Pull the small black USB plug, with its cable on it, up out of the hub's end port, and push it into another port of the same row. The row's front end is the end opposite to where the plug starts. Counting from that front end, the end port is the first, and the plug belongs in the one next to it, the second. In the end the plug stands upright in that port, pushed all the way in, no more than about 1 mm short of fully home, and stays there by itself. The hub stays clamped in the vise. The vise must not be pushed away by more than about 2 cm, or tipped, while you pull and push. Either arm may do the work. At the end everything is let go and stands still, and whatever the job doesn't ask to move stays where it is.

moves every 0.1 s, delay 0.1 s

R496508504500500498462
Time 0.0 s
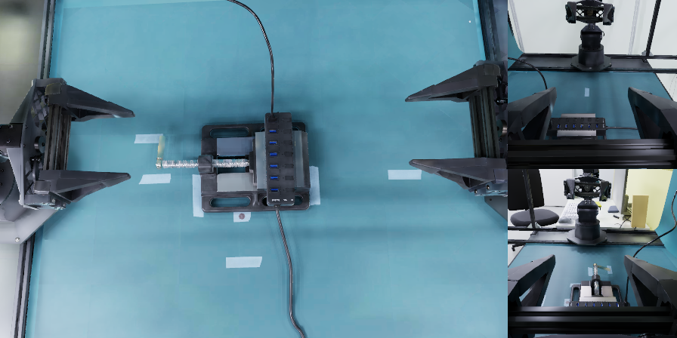C578 R542623288400501498498497600070 L457625284600503502502498400071

R492516509500499495462
R486527518502499492475
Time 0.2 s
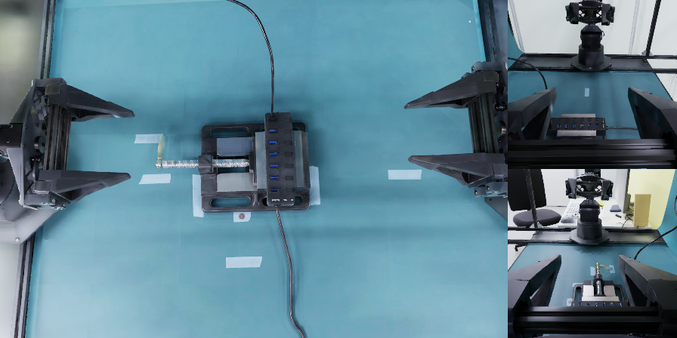C578 R541625288400503497497500600038 L457625284600503502502498400071

R482536524504499489494
R477546527505497487500
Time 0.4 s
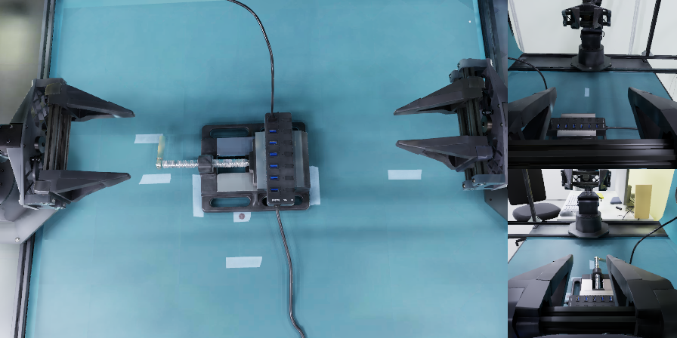C578 R538631293400509498497499600033 L457625284600503502502498400071

R475551528504496486500
R472550530502496486500
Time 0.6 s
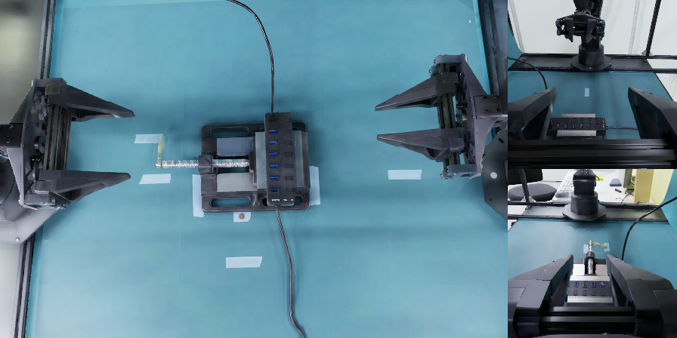C578 R534641297402519496495497600033 L457625284600503502502498400071

R471548530502497486500
R470548529502497486500
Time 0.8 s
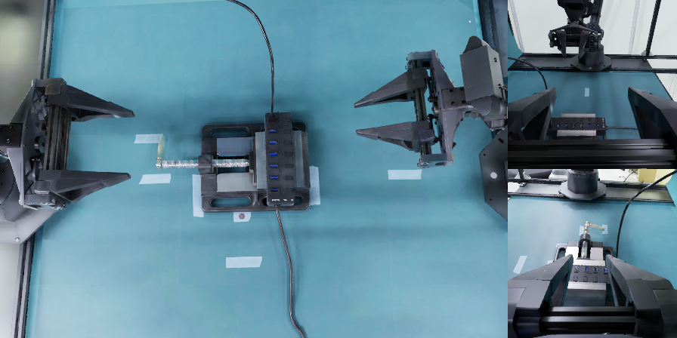C578 R529651302404529494493497600033 L457625284600503502502498400071

R469548528502497486500
R471542525502497488500
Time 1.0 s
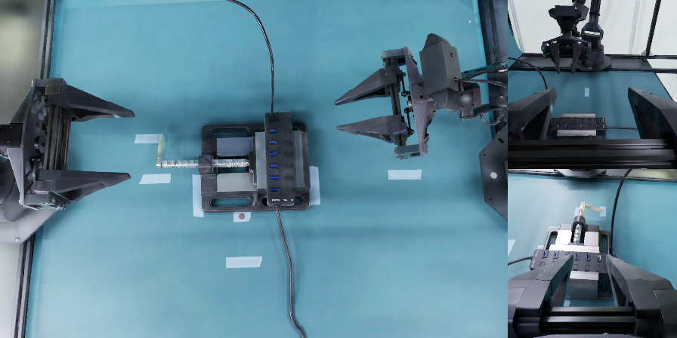C578 R523660306408538492490498600033 L457625284600503502502498400071

R473537522502498490500
R478529516502499492500
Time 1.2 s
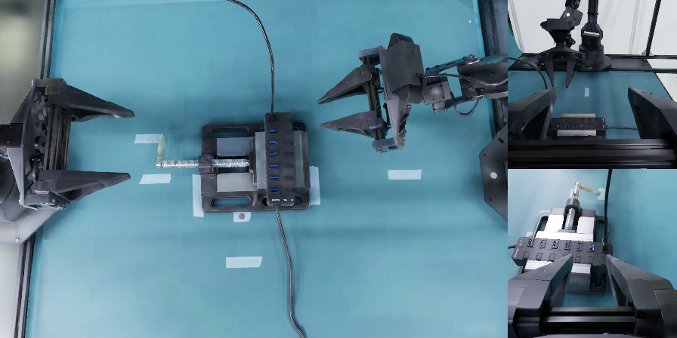C578 R519668310411545490488498599033 L457625284600503502502498400071

R481522513502499494500
R486512507502499497500
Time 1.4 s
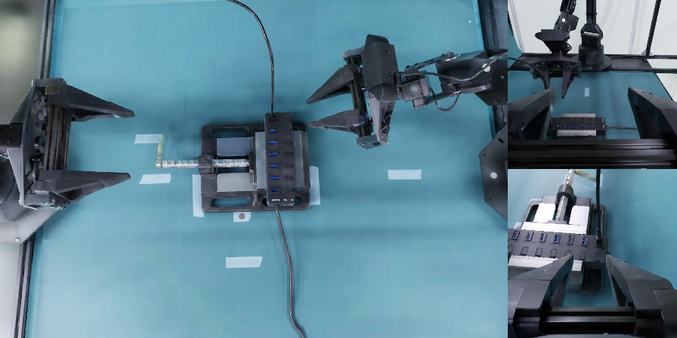C578 R515673312414549490488499599033 L457625284600503502502498400071

R490505504
R494498502
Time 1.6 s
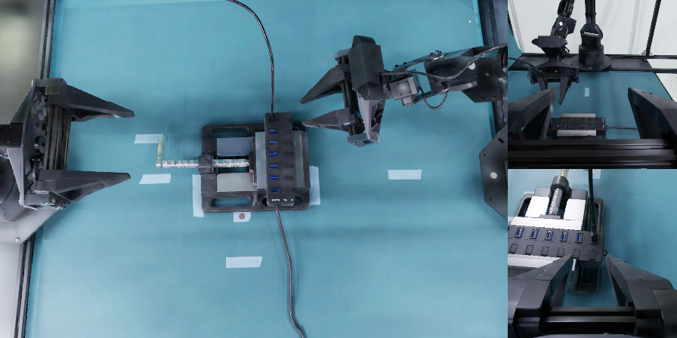C578 R514676313414551491488499599033 L457625284600503502502498400071

R495495501
R496493500
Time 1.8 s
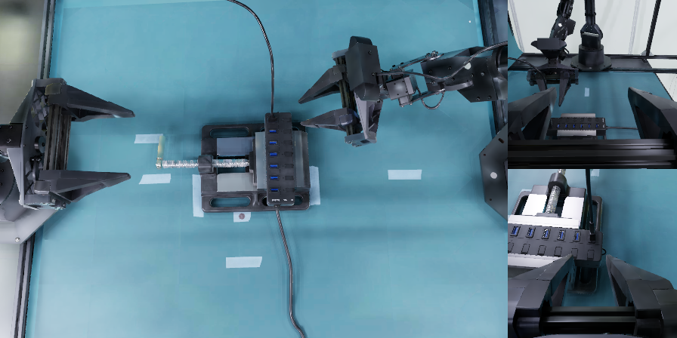C578 R514676313415551491488499599033 L457625284600503502502498400071

R496493499
R497493500
R497493500
R498494500
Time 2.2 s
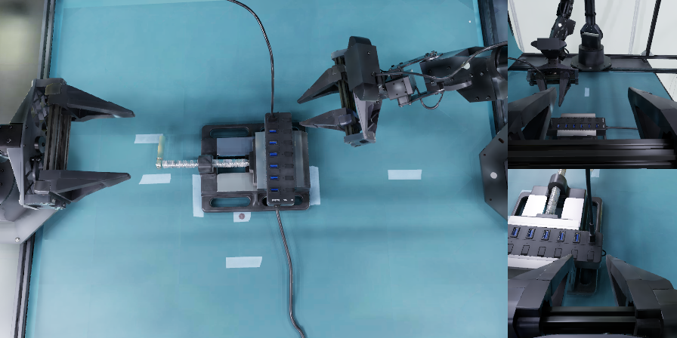C578 R514676313414551491488498599033 L457625284600503502502498400071

R498494500
R498495500
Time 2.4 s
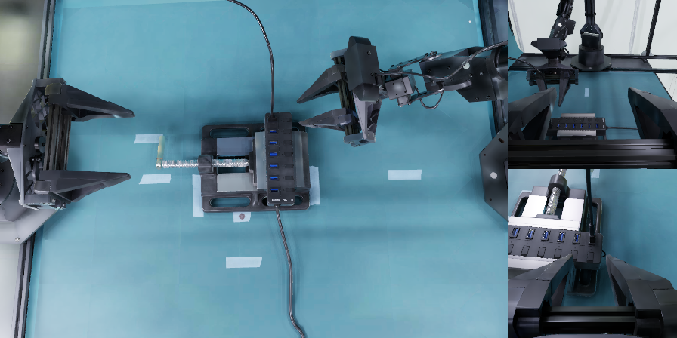C578 R513676313414551491488498599033 L457625284600503502502498400071

R499495500
R499497500
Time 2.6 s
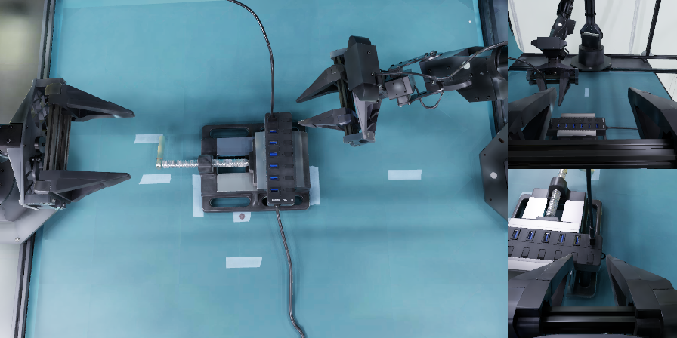C578 R513675313414550491488497599033 L457625284600503502502498400071

hold
hold
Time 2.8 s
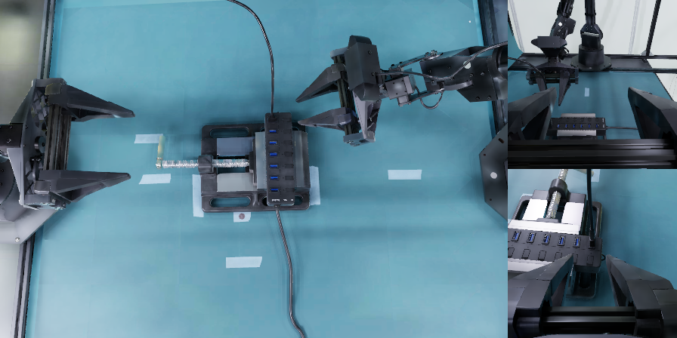C578 R513675313414550491488497599033 L457625284600503502502498400071

hold
R494503500
R489505501500499499500
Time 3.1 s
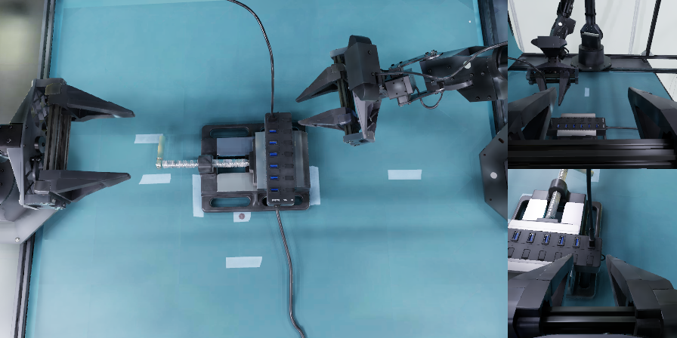C578 R512674313414549491488497599033 L457625284600503502502498400071

R483511500
R479515500
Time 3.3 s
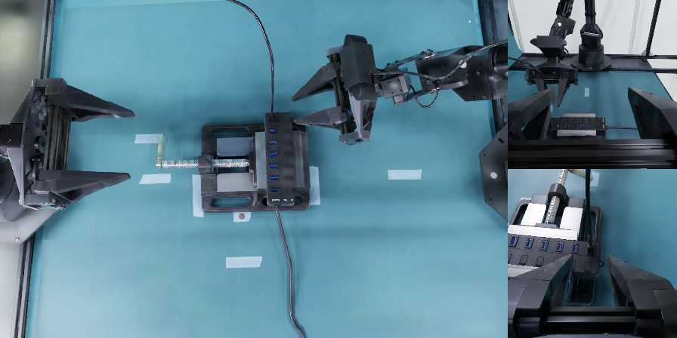C578 R509674313414549491487496599033 L457625284600503502502498400071

R479517499
R480516498
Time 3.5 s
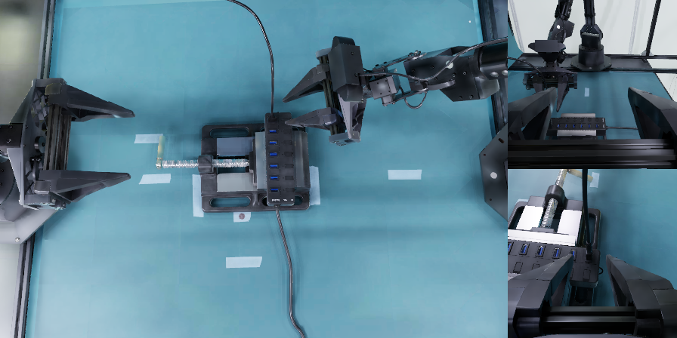C578 R505676313414550490487496599033 L457625284600503502502498400071

R485515498
R488514499499499499500
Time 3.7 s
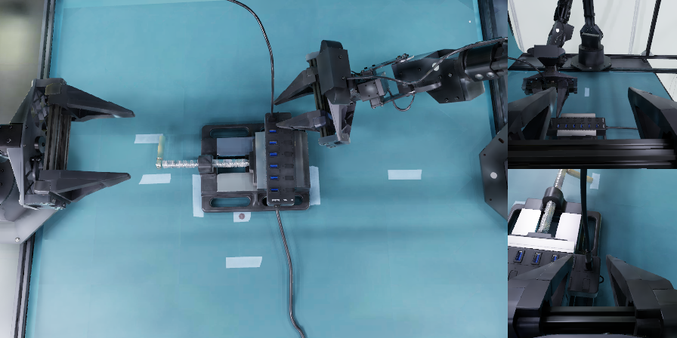C578 R502678313414550490487496599033 L457625284600503502502498400071

R492511499
R496508500
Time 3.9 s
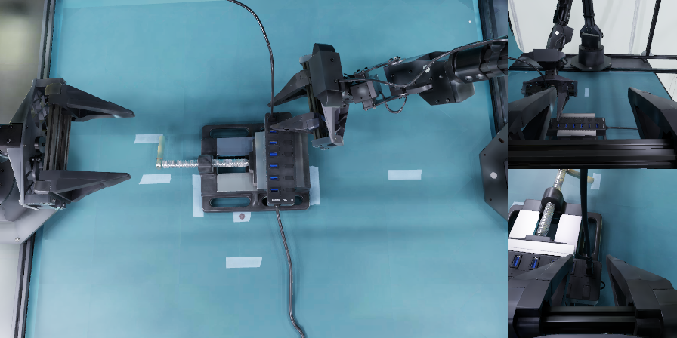C578 R501679313414550490486497599033 L457625284600503502502498400071

R498506499
R499506499
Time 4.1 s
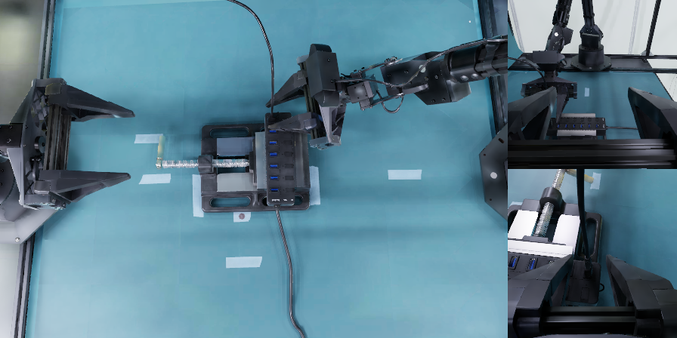C578 R500680313414550489486497599033 L457625284600503502502498400071

R500505498
R501505499
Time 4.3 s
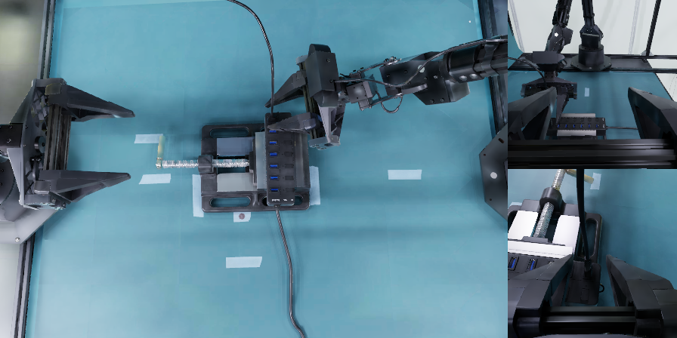C578 R500680313414550489486497599033 L457625284600503502502498400071

R501505499
R501505499
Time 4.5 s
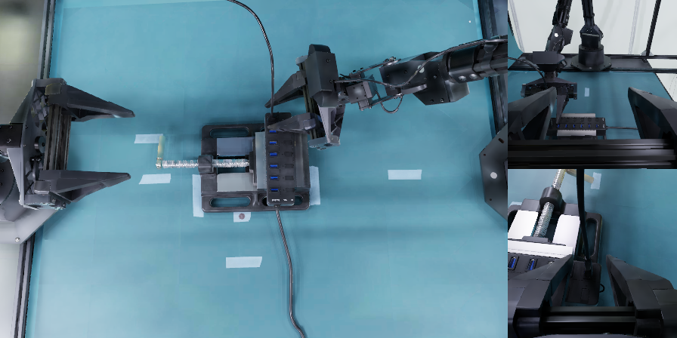C578 R500680312414550489486497599033 L457625284600503502502498400071

R501503499
R500501500
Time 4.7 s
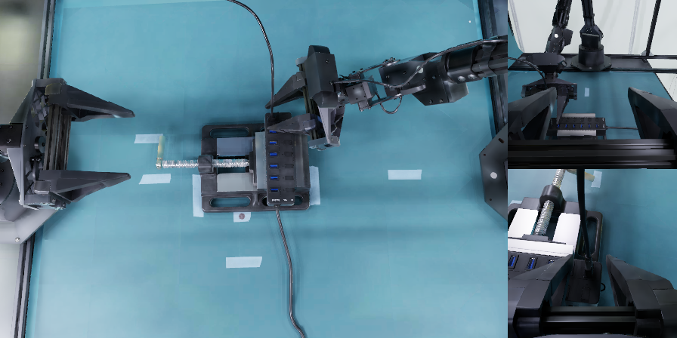C578 R500681312414550489486497599033 L457625284600503502502498400071

hold
hold
R500500500500500500467
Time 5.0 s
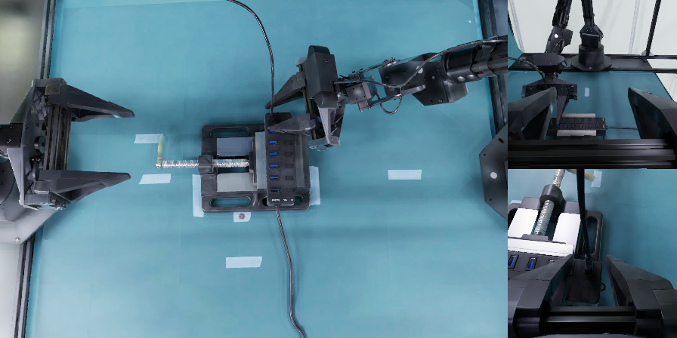C578 R500681312414550489486497599033 L457625284600503502502498400071

R500500500500500500467
R500500500500500500481
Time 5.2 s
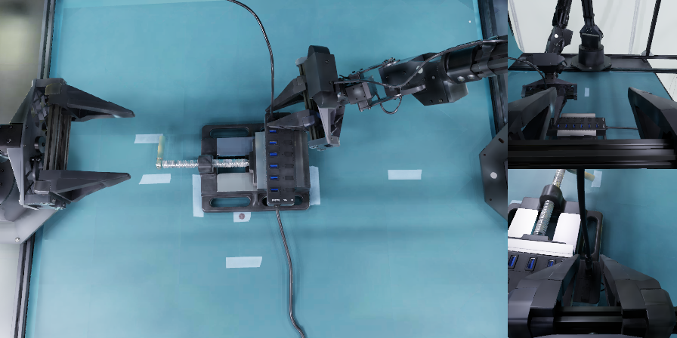C578 R500681312414550489486497599007 L457625284600503502502498400071

R500500501500500500494
R500500501500500500494
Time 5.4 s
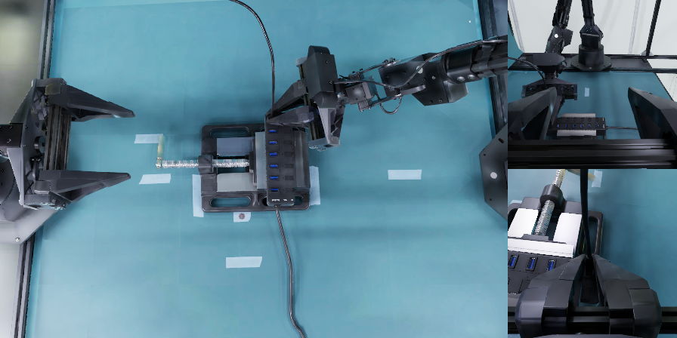C578 R500681312414550489485497599007 L457625284600503502502498400071

R501500500500500500494
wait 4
R499498500
R497497500
R497495501
R497494500
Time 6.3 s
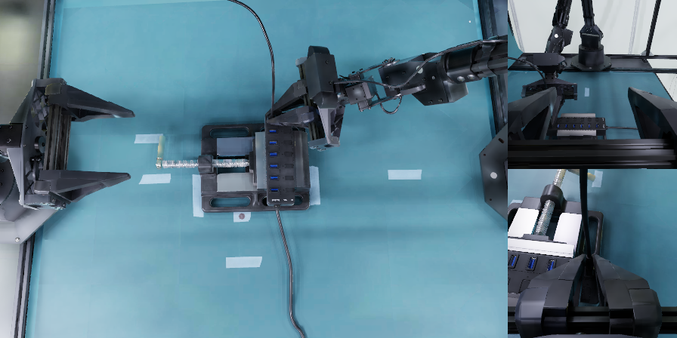C578 R500681312414550489485497599007 L457625284600503502502498400071

R497492500
R497490500
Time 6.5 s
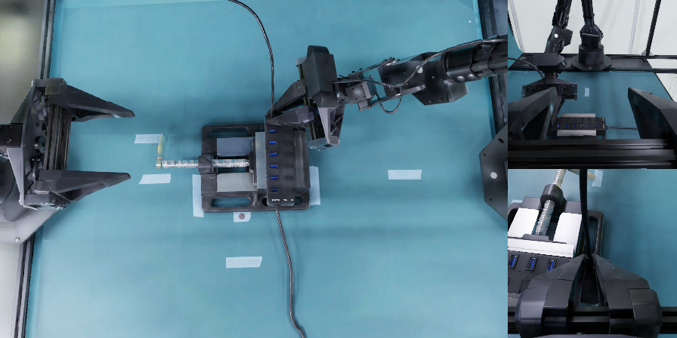C578 R500681312415551488485498599007 L457625284600503502502498400071

R498488500
R498486501
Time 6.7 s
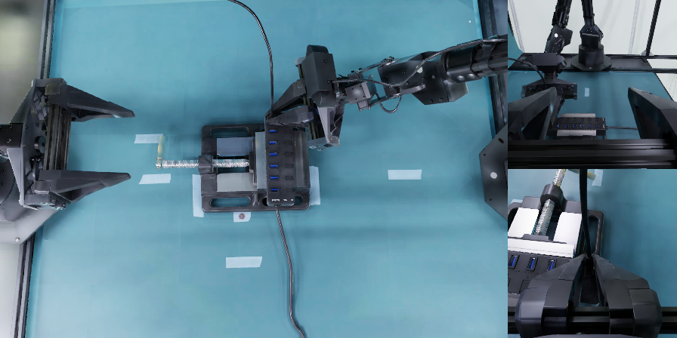C578 R500681312415552488485498599007 L457625284600503502502498400071

R498483500
R498481500
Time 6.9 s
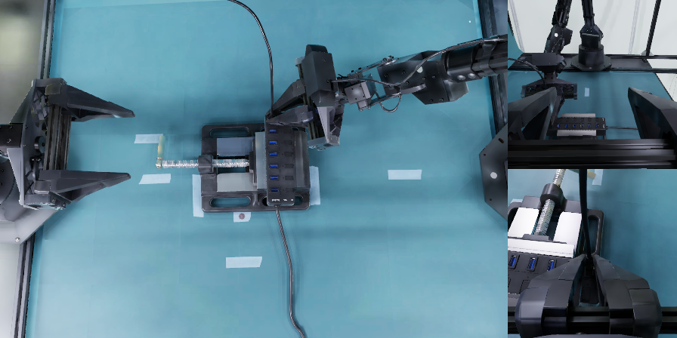C578 R500680312415552488485498599007 L457625284600503502502498400071

R498481497
R499483495501501502494
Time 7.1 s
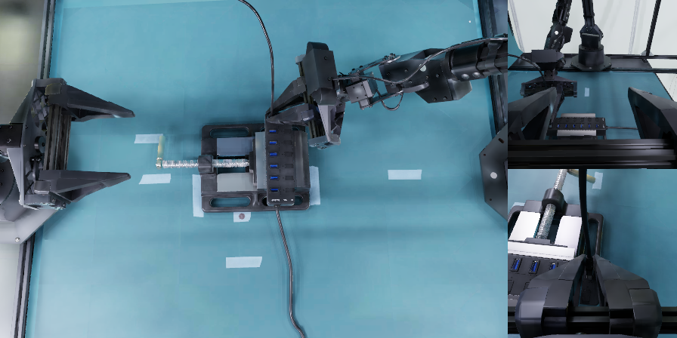C578 R500678312415551489485498599007 L457625284600503502502498400071

R499486483500503503494
R501490472499504504494
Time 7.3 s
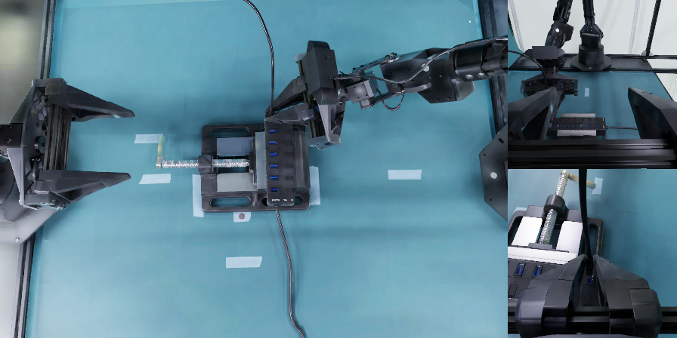C578 R499675311414550490487497599007 L457625284600503502502498400071

R502493461498504505494
R502496457497505505494
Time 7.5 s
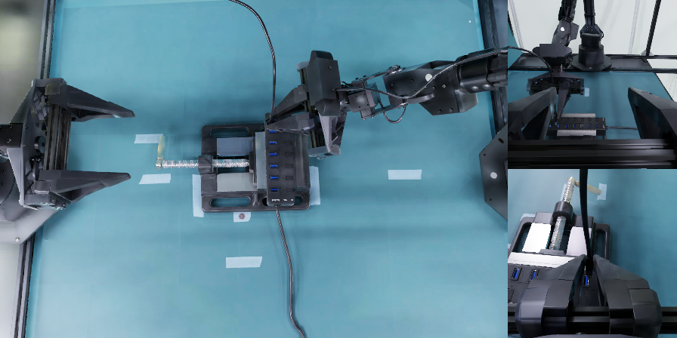C578 R500675304413548491488497599007 L457625284600503502502498400071

R502498459496506505494
R502498461496506505494
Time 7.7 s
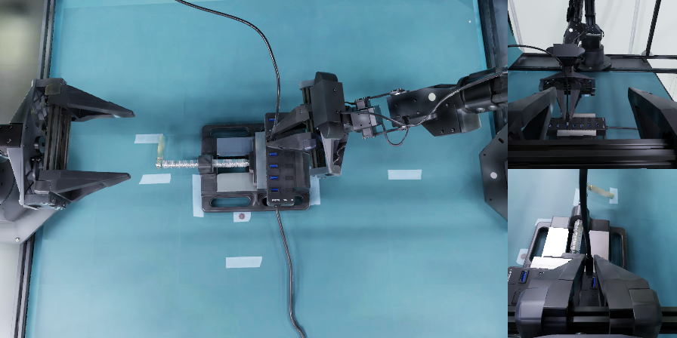C578 R500675296411545493491498600007 L457625284600503502502498400071

R502501471497504503494
R503503478498502502494
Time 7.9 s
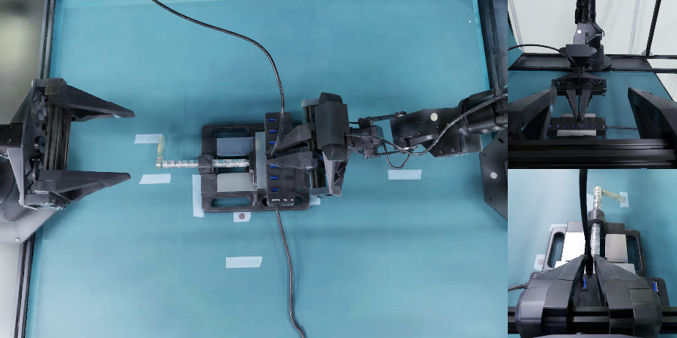C578 R500674290410542494493500600007 L457625284600503502502498400071

R503507488
R503510493
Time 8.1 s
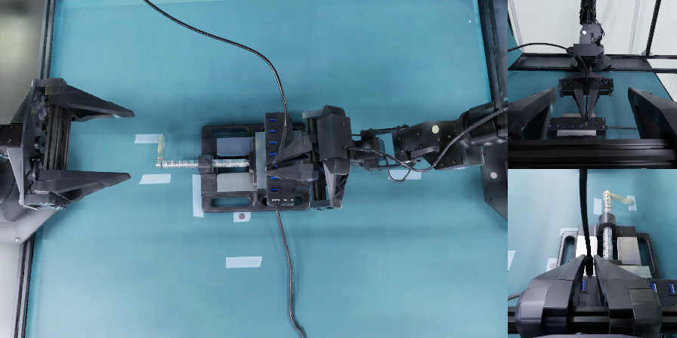C578 R500675288409541494494500600007 L457625284600503502502498400071

R503508496
R503505497
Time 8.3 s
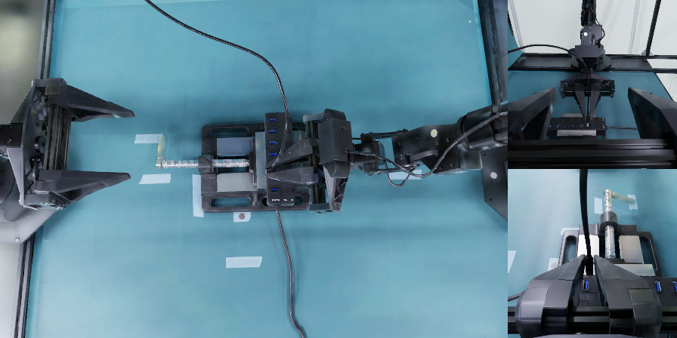C578 R500675287409541495494501600007 L457625284600503502502498400071

R503505498
R503505499
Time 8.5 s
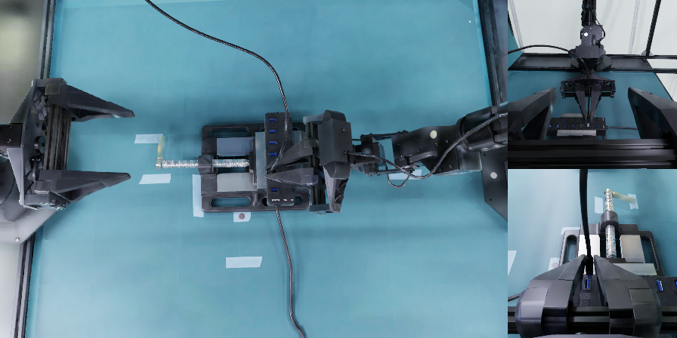C578 R500675287409541495495501600007 L457625284600503502502498400071

R503505499
R502503499
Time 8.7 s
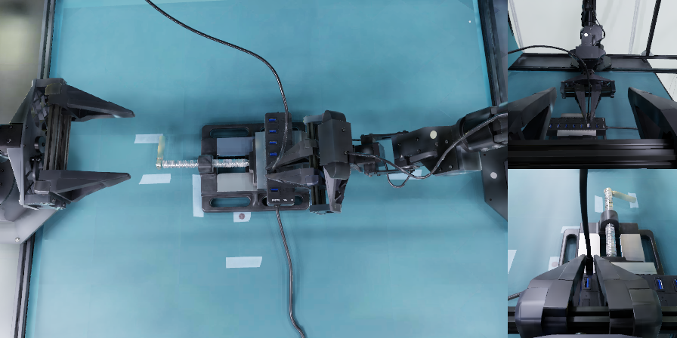C578 R500676287409541495495501600007 L457625284600503502502498400071

R501502499
R501502499
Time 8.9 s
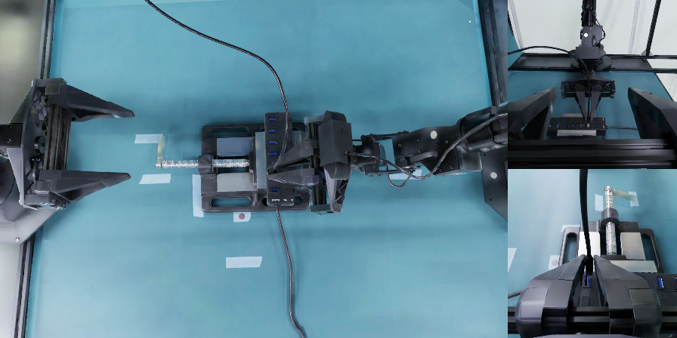C578 R500676287409541495494501600007 L457625284600503502502498400071

hold
hold
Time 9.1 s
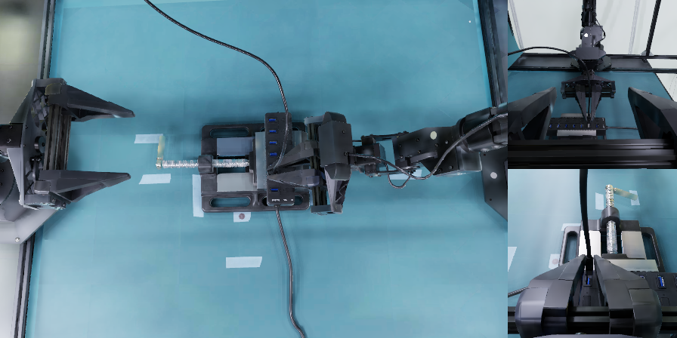C578 R501677287409542494494500600007 L457625284600503502502498400071

hold
R501501500
R501503499
R500503499
R501504499
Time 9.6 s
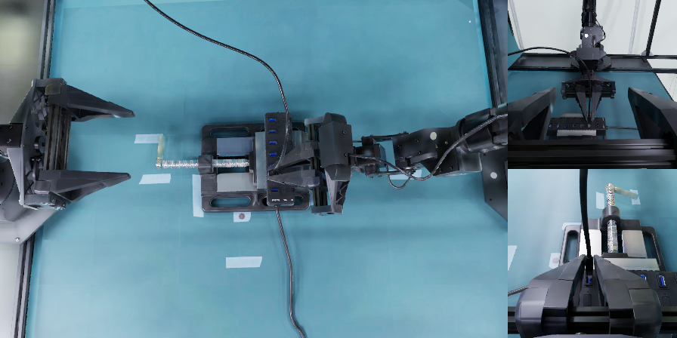C578 R501677287409542494494500600007 L457625284600503502502498400071

R501502500
R502503501
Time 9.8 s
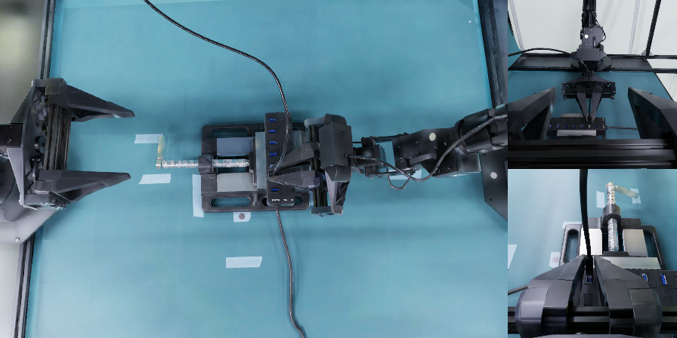C578 R501678287409542494494500600007 L457625284600503502502498400071

R502502500
R502503501
